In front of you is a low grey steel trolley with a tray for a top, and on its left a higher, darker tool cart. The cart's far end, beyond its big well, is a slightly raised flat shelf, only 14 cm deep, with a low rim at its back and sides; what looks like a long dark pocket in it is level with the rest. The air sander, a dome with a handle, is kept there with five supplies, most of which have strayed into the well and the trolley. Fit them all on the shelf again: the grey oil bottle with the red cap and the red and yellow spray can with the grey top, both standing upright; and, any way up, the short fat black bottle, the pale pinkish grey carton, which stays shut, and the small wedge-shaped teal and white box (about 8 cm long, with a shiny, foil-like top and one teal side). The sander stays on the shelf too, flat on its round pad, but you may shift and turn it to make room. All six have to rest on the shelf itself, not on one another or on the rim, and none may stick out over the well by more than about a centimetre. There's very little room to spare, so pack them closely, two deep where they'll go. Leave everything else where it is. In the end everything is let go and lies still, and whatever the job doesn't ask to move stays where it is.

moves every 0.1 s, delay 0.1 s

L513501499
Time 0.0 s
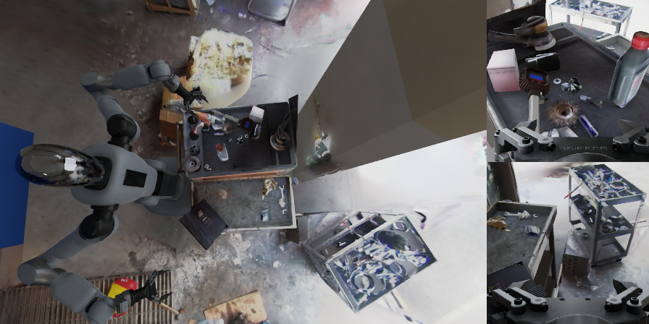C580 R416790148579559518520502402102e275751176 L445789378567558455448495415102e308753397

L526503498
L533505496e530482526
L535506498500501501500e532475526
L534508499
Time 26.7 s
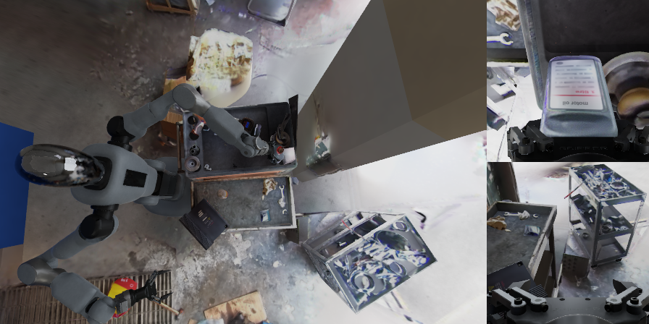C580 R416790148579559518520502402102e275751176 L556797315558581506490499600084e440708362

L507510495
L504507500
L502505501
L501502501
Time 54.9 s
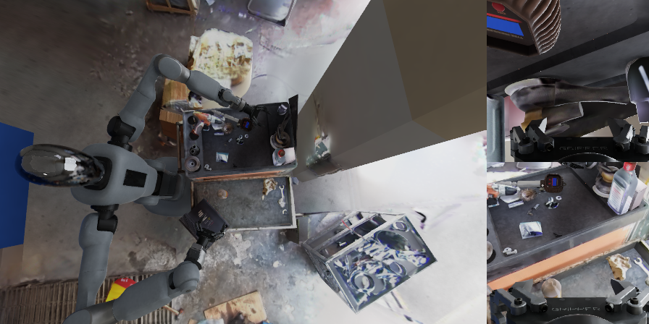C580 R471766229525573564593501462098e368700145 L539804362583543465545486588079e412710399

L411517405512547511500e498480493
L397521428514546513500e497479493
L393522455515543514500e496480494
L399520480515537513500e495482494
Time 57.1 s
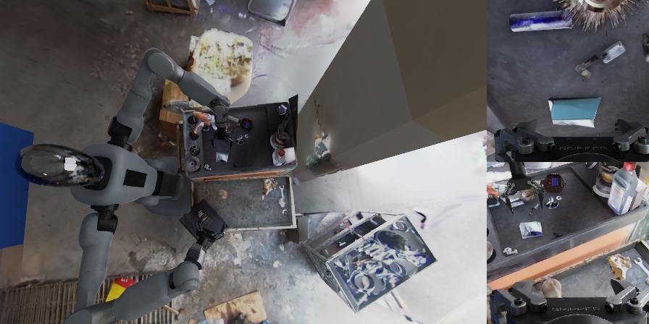C580 R471766229525573564593501463098e368700145 L468821324498580440600498494101e411697393

L497517487
L498514490
L498512491
L499508494
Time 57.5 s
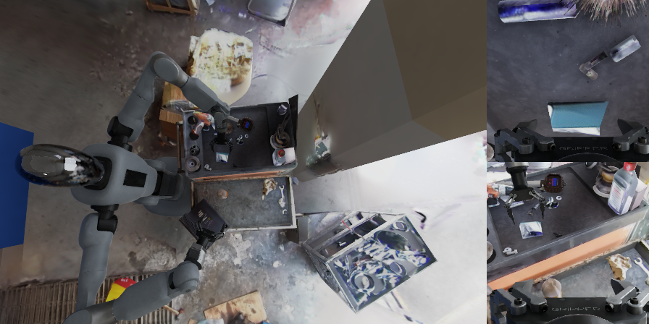C580 R471766229525573564593501463098e368700145 L467827320498580440600499494101e415699391

L499506496
L500503498499500500460
L501501499499500500460
L502500500500500500460
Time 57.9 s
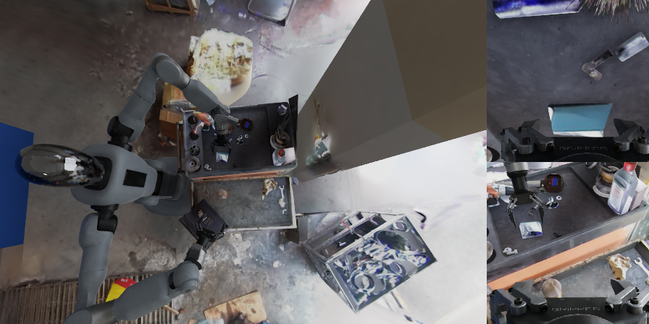C580 R471766229525573564593501463098e368700145 L466829318497580440600499494083e417700391

L501500501500500500460
L500500501500500500460
L500500501500499500460
L500500500500499500460
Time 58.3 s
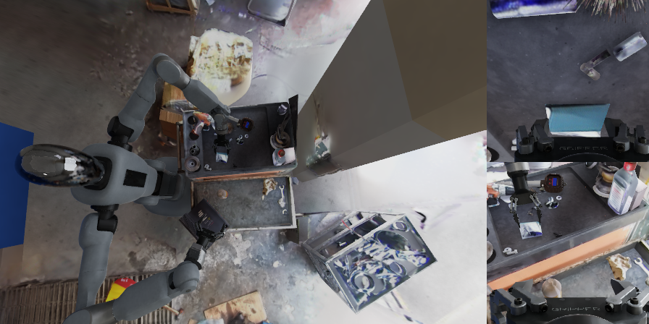C580 R471766229525573564593501463098e368700145 L467829318497580440600499494069e416700391

L495494504
L491487508
L486484511500496500490
L484483512500493500490
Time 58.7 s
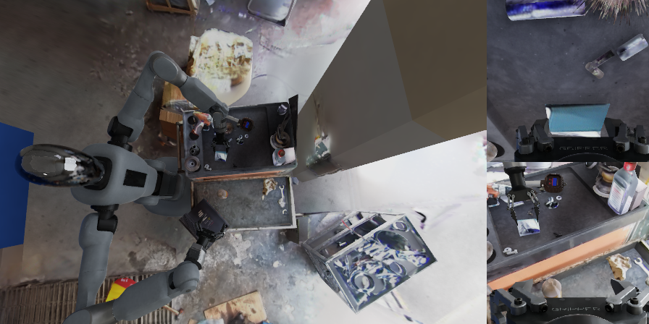C580 R471766229525573564593501463098e368700145 L465825320499580440600498495069e413699393

L488490507499495501490
L495497500
hold
hold
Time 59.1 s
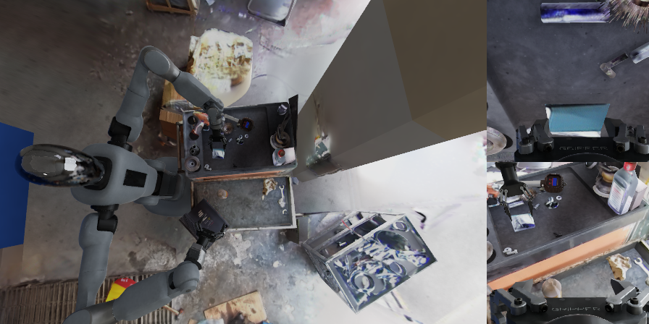C580 R471766229525573564593501463098e368700145 L462822323501580440600499501069e406696397

hold
L504499499500498499490e500500500
L520497497499493498490e502501500
L542494497498486496490e504504499
L564491500497479494490e507506499
L578488506496474493490e508507499
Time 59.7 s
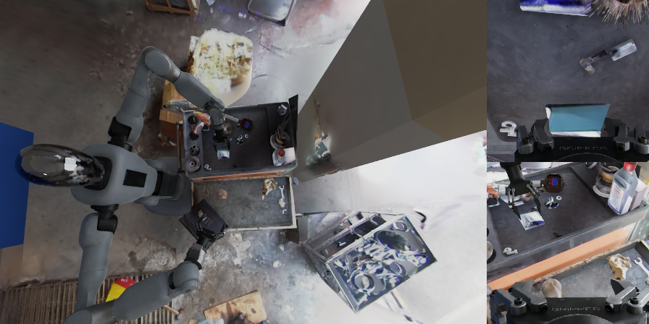C580 R471766229525573564593501463098e368700145 L473820322513578439599496516069e407697397

L587487516496469493490e509509499
L592486528497465494490e509510499
L589486539497463495490e510511499
L581488549497462496490e510512498
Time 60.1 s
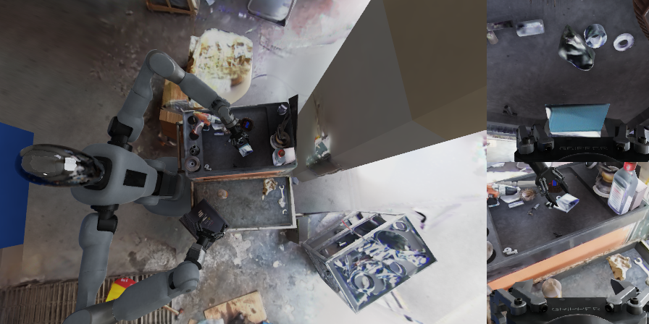C580 R471766229525573564593501463098e368700145 L509815329547572449580490559069e411701396

L568494558498462499490e510512499
L554499562498463502490e509513499
L540502561498465504490e509513499
L526507558498468506490e508512499
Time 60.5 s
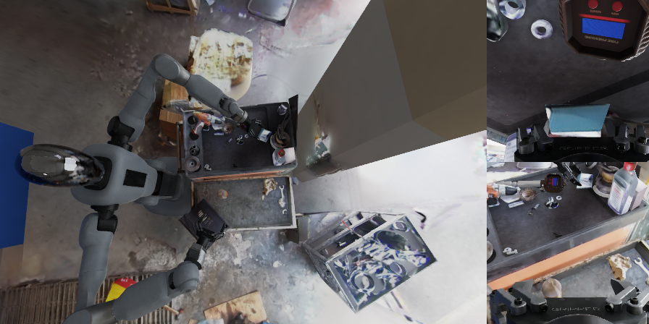C580 R471766229525573564593501463098e368700145 L536814356567572483531494595069e415706395

L514510551498472507490e507511499
L505511542498477507490e505510499
L500509532498482506490e504508500
L498507523499487505490e503506500
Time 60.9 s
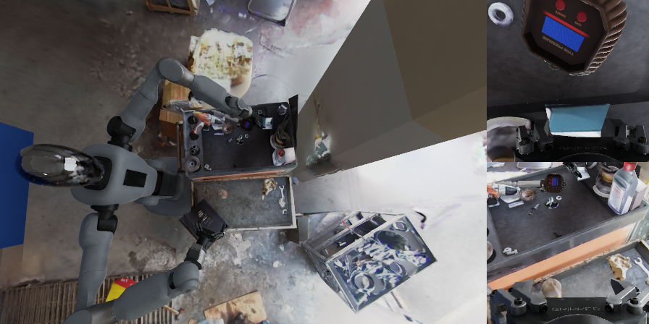C580 R471766229525573564593501463098e368700145 L539819372562578501500499600069e417710395

L499504513499492503490e502504500
L500501505500497501490e501502500
L501499502
hold
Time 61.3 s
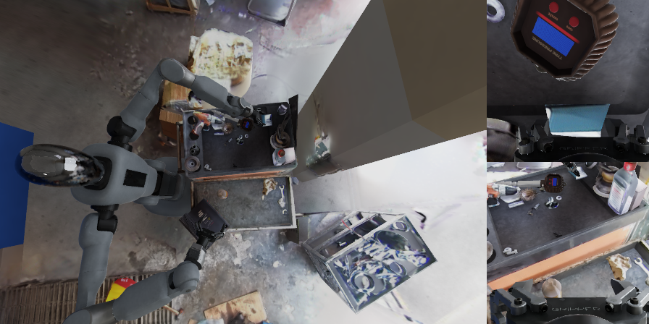C580 R471766229525573564593501463098e368700145 L538820376559581506490500600069e418712394

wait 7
L510502498
L521503495
L524502493501501500490
L522502495
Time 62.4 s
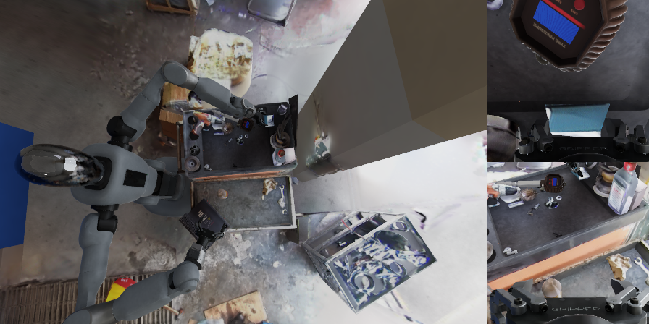C580 R471766229525573564593501463098e368700145 L543821375558581507490499600069e422713391

L517504497
L514504497
L508504498
L504504498
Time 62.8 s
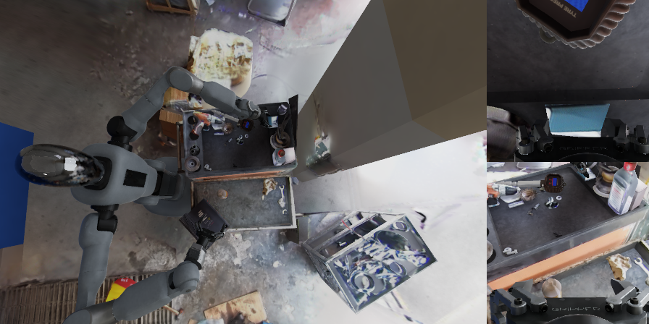C580 R471766229525573564593501463098e368700145 L550823374558581507491498600069e428714386

L501503499
L501501498
L500501498500500500527
L500501498500500500527
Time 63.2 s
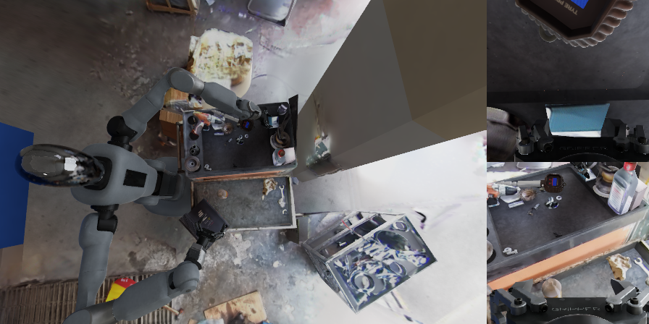C580 R471766229525573564593501463098e368700145 L550824374558581507490498600071e428715385

L500501498500500500524
L500500499500500500509
hold
hold
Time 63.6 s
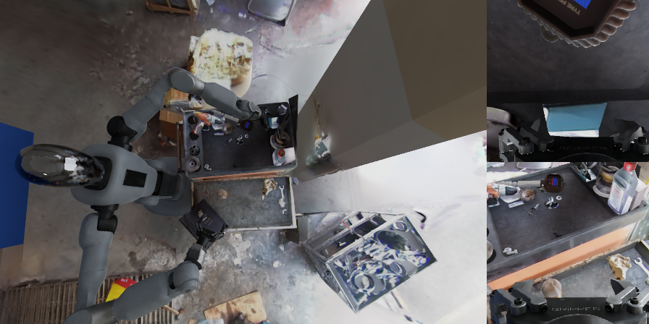C580 R471766229525573564593501463098e368700145 L550824373558581507490498600095e428714386

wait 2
L491492497500501500500
L482483493500502500500
L476477490500508500500
L472477487499513501500
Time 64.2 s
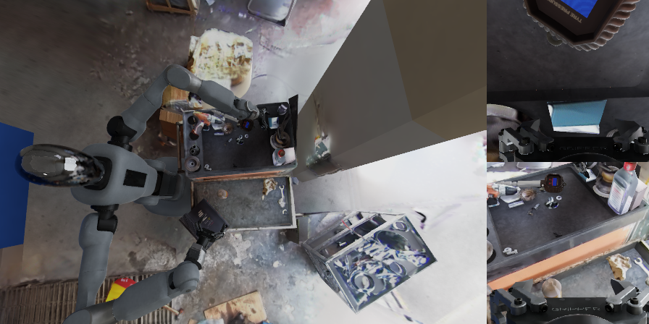C580 R471766229525573564593501463098e368700145 L546819372559581506494497600095e424712389

L473480489499514501500
L476482490499514500500
L485491493499508500500
L494498498
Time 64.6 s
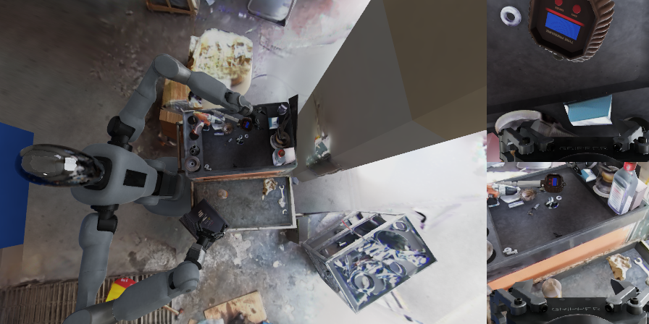C580 R471766229525573564593501463098e368700145 L537811368559581495512498599095e414708397

L498501499
hold
hold
L502499488501505499500e504498496
L507497451502516496500e514493486
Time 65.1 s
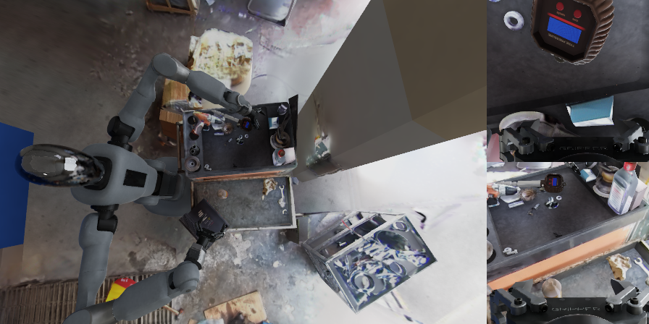C580 R471766229525573564593501463098e368700145 L536811366559580493515497599095e415707395

L505498400503532493500e526488472
L484506355504547493500e535485459
L448519330503558496500e538486449
L455517395502536500500e523493468
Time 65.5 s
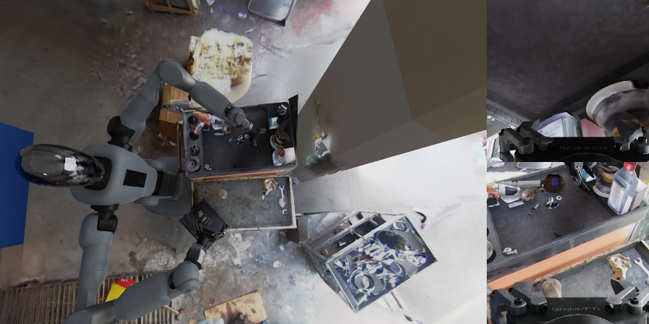C580 R471766229525573564593501463098e368700145 L533811322556576466561489578095e423703385

L430525404502538503500e522496465
L392533390502553504500e527496453
L411527418501538505500e520498463
L414525451502532507500e515501470
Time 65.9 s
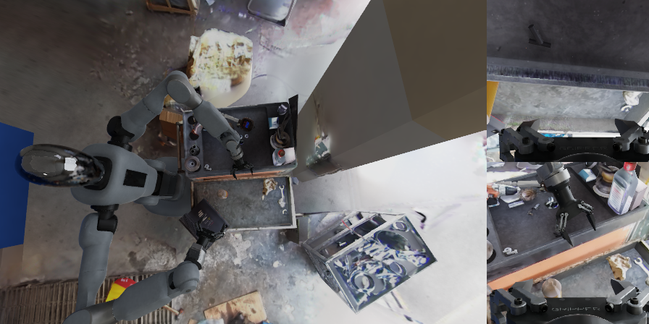C580 R471766229525573564593501463098e368700145 L500821278523578442596491526095e434700368

L405525460502537507500e515501467
L415520467502530507500e512502470
L465508491501512503500e504501489
L494501498
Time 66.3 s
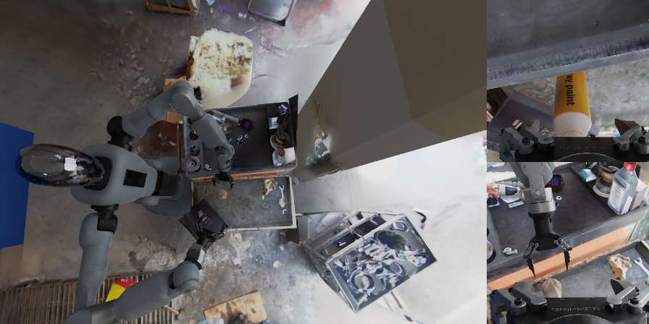C580 R471766229525573564593501463098e368700145 L468829265492580441599499485095e438701358

hold
hold
hold
hold
L498508493499500500489
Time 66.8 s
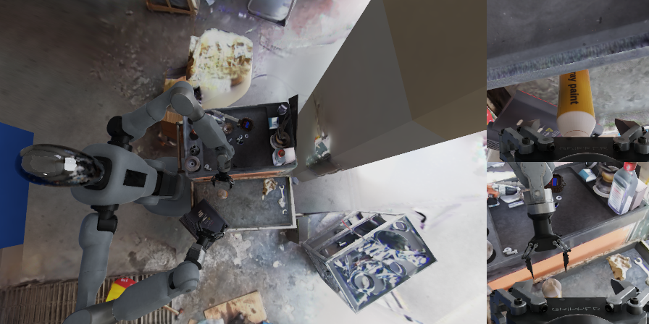C580 R471766229525573564593501463098e368700145 L468829265492580441599499484095e439702356

L497516487499500500489
L496520484500500501492
L499519483
L500517485
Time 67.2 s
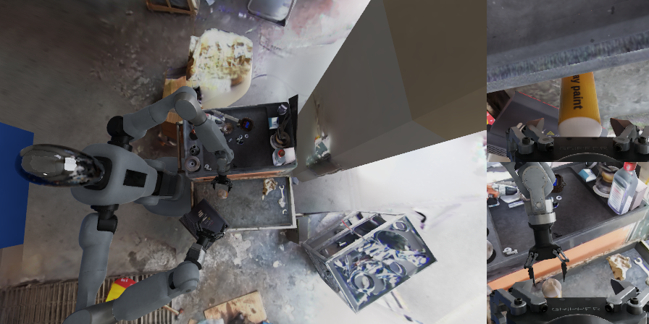C580 R471766229525573564593501463098e368700145 L466835260491580441599500484085e442705353

L499516488
L500513490
L500510491
L502506493
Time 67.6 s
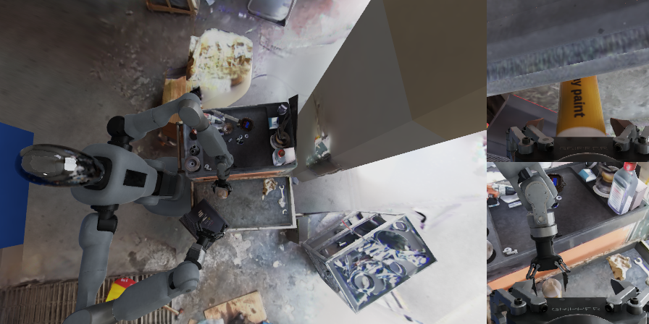C580 R471766229525573564593501463098e368700145 L465842256491580441599500484085e444710349

L502504495
L502502497499499499460
L501500499499499499460
L499499499500500500460
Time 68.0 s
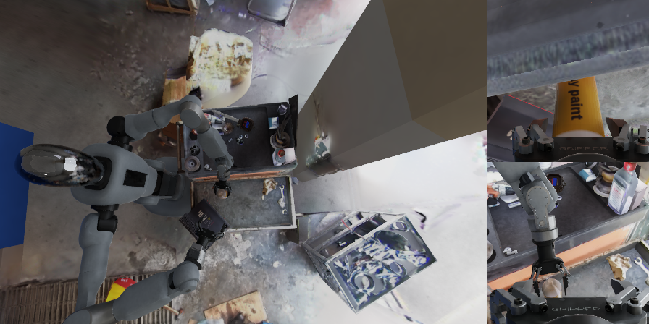C580 R471766229525573564593501463098e368700145 L466843254491580440599499485067e445712347

L500500500500500500460
L500500500500500500460
L500499500500500500460
L503487503
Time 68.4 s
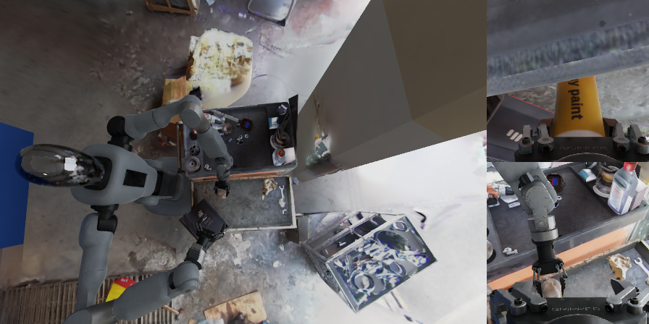C580 R471766229525573564593501463098e368700145 L466843254492580440599499485059e445711348

L505475506
L510458507
L511450508
L510445508
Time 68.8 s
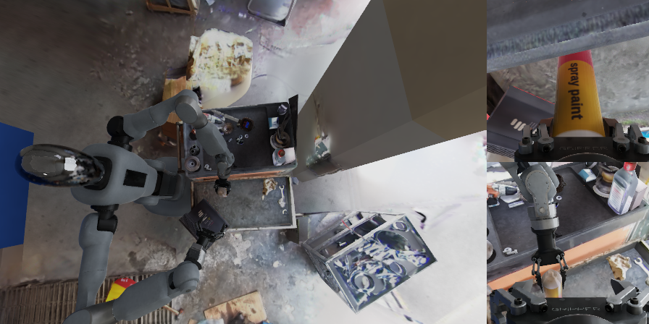C580 R471766229525573564593501463098e368700145 L468829257491580441599499484059e441702352

L510445507
L509445506
L509444506
L509444505
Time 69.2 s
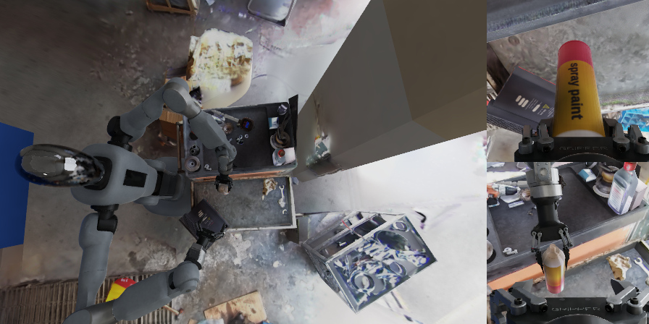C580 R471766229525573564593501463098e368700145 L471811261491580441599500484059e434692358

L509444504
L508450504
L510455503
L506475501
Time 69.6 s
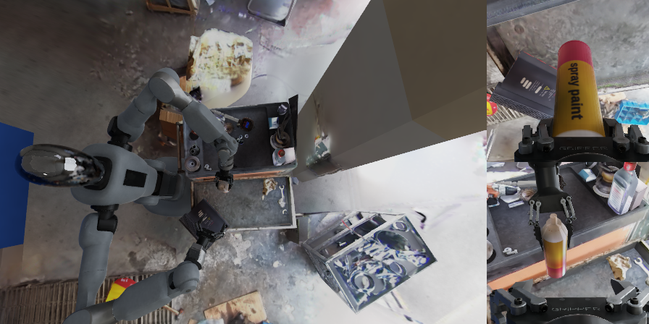C580 R471766229525573564593501463098e368700145 L473789263491580441599500484059e426683362

L504489499
L502497499
L502498499
L501498499
L501498499
L501498499
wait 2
L529495515499489499490e496501508
L596487565498464497490e488503526
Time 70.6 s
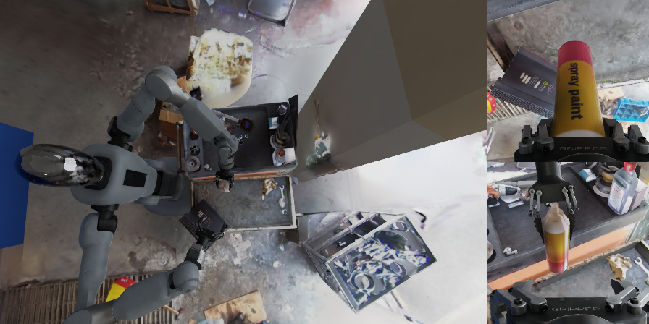C580 R471766229525573564593501463098e368700145 L476786263492580440599499487059e424682364

L584491561499469497490e490503522
L612488619500454496490e483507534
L571491583499467499490e488504522
L599492672501447497490e478511538
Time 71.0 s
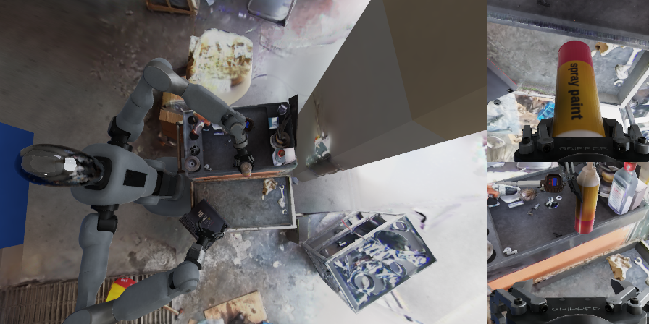C580 R471766229525573564593501463098e368700145 L513781295527578443592497539059e419683373

L553495609499466500490e486507523
L556502687501450500490e479514535
L524502611498469502490e487508519
L514510653502463503490e483514526
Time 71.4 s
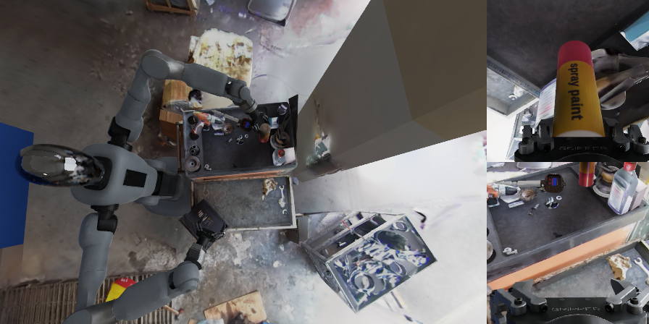C580 R471766229525573564593501463098e368700145 L539781362556578472548497588059e412688386

L498510612499471504490e487511519
L499506582502481501490e490507513
L498502515500496500490
L503495494
